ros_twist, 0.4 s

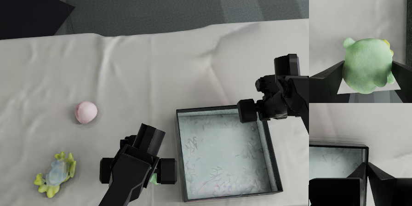R 485 -307 69, 15 0 -99, 1 -100 0, 2. L 359 67 86, 20 -3 -98, -12 -99 0, 70. Camera 204 46 944, 37 -4 -93, -11 -99 0

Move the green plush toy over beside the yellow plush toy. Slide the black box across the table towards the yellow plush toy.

right_twist: {linear: {x: -0.026, y: 0.043, z: -0.001}, angular: {x: -0.02, y: 0.05, z: 0.06}}
right_gripper: {position: 0.000}
left_twist: {linear: {x: 0.001, y: -0.001, z: 0.001}, angular: {x: 0.00, y: 0.00, z: 0.00}}
left_gripper: {position: 0.064}
